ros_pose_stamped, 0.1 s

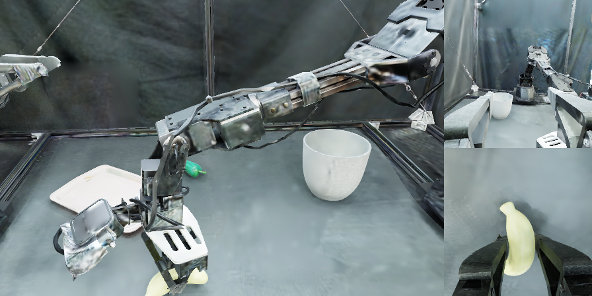R -99 86 22, -5 9 -99, 92 40 -1, 26. L 28 244 296, 9 -95 30, -99 -6 12, 68. Camera -480 44 431, 88 -7 -47, -8 -100 0
right_pose: {position: {x: -0.0995, y: 0.0859, z: 0.0217}, orientation: {x: -0.547, y: -0.836, z: -0.023, w: 0.046}}
right_gripper: {position: 0.0264}
left_pose: {position: {x: 0.0278, y: 0.2436, z: 0.2964}, orientation: {x: 0.461, y: -0.369, z: 0.563, w: 0.578}}
left_gripper: {position: 0.0676}

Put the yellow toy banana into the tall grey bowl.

right_pose: {position: {x: -0.0667, y: 0.0470, z: 0.0793}, orientation: {x: -0.582, y: -0.812, z: -0.023, w: 0.043}}
right_gripper: {position: 0.0000}
left_pose: {position: {x: 0.0278, y: 0.2436, z: 0.2966}, orientation: {x: 0.461, y: -0.369, z: 0.563, w: 0.578}}
